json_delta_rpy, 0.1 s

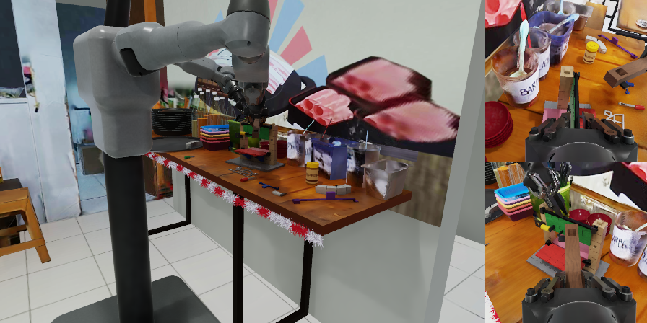R 496 -99 212, 51 60 -62, 76 -65 0, 26. L 609 65 203, 9 -71 -70, -96 -25 13, 20. Camera -308 -1114 399, 57 78 -25, 81 -58 1

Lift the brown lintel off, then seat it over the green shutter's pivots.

{"right": {"position": {"x": 4.5, "y": 7.4, "z": 3.2}, "rotation": {"roll": -0.9, "pitch": 0.5, "yaw": 2.5}, "grip": 0.14}, "left": {"position": {"x": -3.5, "y": 7.4, "z": 8.2}, "rotation": {"roll": -0.3, "pitch": -0.4, "yaw": 1.4}, "grip": 0.23}}
